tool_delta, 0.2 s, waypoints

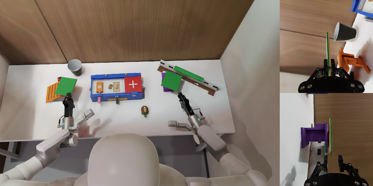R 245 1136 522, -40 0 92, 0 -100 0, 24. L -375 1095 505, -10 -1 100, 20 98 3, 7. Camera 1228, 1 90 43, 100 -1 0

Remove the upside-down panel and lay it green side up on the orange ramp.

R499500500500501500499 L470541486500493524493
